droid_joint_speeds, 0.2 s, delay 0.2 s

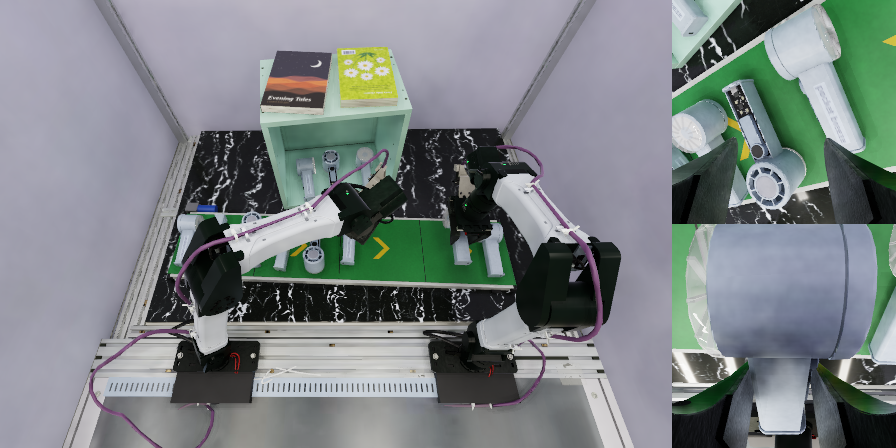R joints 0 90 70 -63 -1 1, 267 -297 121, 13 3 -99, -2 -100 -3, 37. L joints -58 110 97 -54 -31 -15, 292 -3 157, 61 0 -79, -46 -81 -37, 59. Camera -117 8 853, 51 1 -86, 1 -100 -1

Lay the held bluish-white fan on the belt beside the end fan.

[-0.05, 0.03, -0.15, 0.18, -0.03, -0.04, 1.00, 0.06, 0.01, -0.15, 0.20, 0.05, -0.43, 0.33]
